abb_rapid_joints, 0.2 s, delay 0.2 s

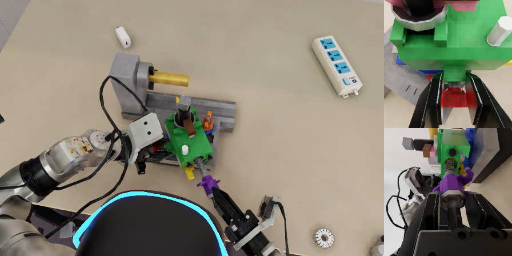R joints 9 -34 13 -19 110 33 14, 223 -34 99, 60 80 3, 5 0 -100, 28. L joints -37 59 -25 -24 -56 53 -17, 294 92 87, 47 -60 -65, -80 -61 -1, 24. Camera 46 -38 710, 44 13 -89, 28 -96 0
T_ROB_R: MoveAbsJ [9.1,-33.8,12.5,-19.1,110.0,32.5,13.7], vmax, fine, tool0;
T_ROB_R: g_MoveTo 27.9;
T_ROB_L: MoveAbsJ [-36.8,59.0,-24.6,-24.4,-55.8,53.2,-16.8], vmax, fine, tool0;
T_ROB_L: g_MoveTo 24.0;

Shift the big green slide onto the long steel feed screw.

T_ROB_R: MoveAbsJ [4.3,-30.1,12.0,-16.6,109.0,34.2,9.3], vmax, fine, tool0;
T_ROB_R: g_MoveTo 0.0;
T_ROB_L: MoveAbsJ [-36.7,58.9,-24.3,-24.5,-55.7,52.8,-16.8], vmax, fine, tool0;
T_ROB_L: g_MoveTo 0.4;
